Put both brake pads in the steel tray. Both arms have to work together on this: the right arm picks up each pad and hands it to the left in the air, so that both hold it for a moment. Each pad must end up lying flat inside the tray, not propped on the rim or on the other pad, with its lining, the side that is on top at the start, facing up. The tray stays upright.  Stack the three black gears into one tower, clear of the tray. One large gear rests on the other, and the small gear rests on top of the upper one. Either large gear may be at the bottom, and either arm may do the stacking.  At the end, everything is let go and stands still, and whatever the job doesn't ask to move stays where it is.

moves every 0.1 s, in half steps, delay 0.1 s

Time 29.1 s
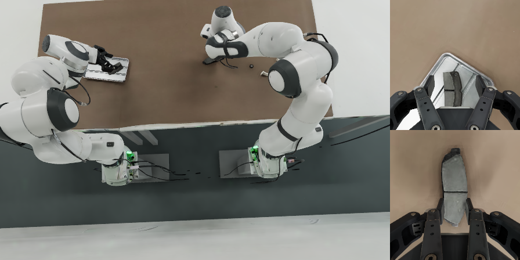C576 R524792423500600499465501594034e579664338 L395774409547585525542503409071e388654296

R502458497 L589482516492522504500
R502442497 L588484517492522504500
R485426496500508500490 L588488517491522505500
R470414497498516499490 L585492521491522505500
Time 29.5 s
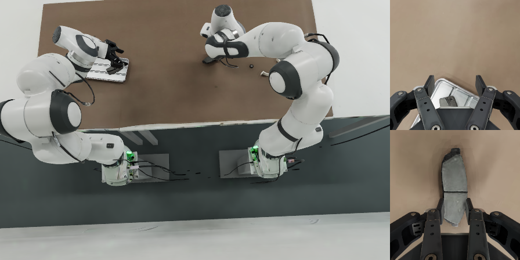C576 R523787423499600500466500594034e579663336 L409769412549585520532504405071e390654297

R454410500498522499490 L584496522488522506500
R432426503498526499490 L583502527488522506500
R414446504498528499490 L582504528489522507500
R402462505497530498490 L584506529489522507500
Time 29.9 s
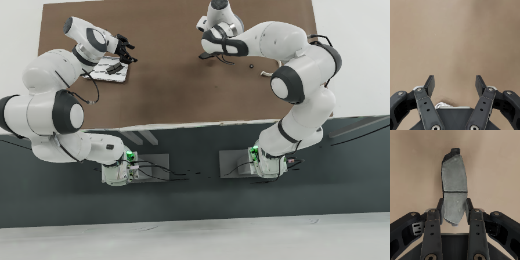C576 R516776422499600501475499597034e579661333 L423765414551585515522504403071e391654299

R424480507497522498490 L558510523489516507500
R422490516497522498490 L558510523489516507500
R420498522497524498490 L560508524489516507500
R409500523498526496490 L572504525489518507500
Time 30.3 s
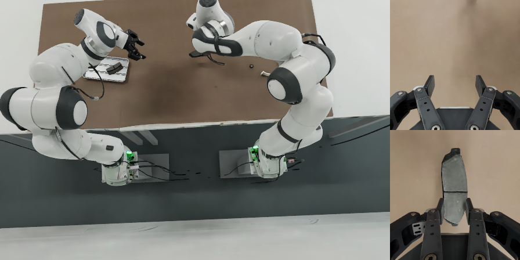C576 R504773421498600500486500599034e575663334 L434763417552585511514504401071e393655304

R426500524499520494490 L557508521489514507500
R426500524499520494490 L563510523489516507500
R426498524501520493490 L567512524491518508500
R420496524501522493490 L576510526491520508500
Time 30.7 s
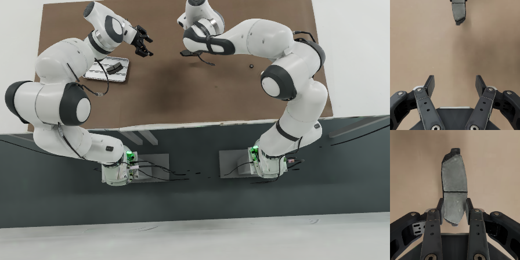C576 R492773421497600499496501600034e571666339 L445761420553585506505504400071e395656308

R425498525501520493490 L585520528492518507500
R433500524501516493490 L586530529492516507500
R448502525501512493490 L579538526491514508500
R465502526503508492490 L556538523491510508500
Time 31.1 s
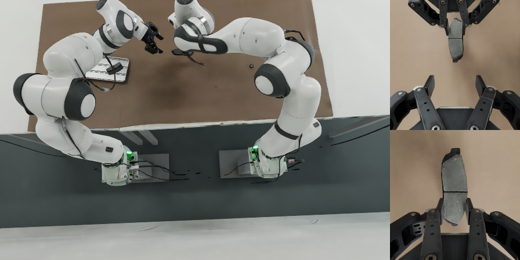C576 R482772421497600498503502600034e567670342 L458760422553585502497504400071e398658314

R482502524503506492490 L540546521491504508500
R493502522503506492490 L528550516492502507500
R500502520502506491490 L522552514494500508500
R501502518503504492490 L520550513494500508500
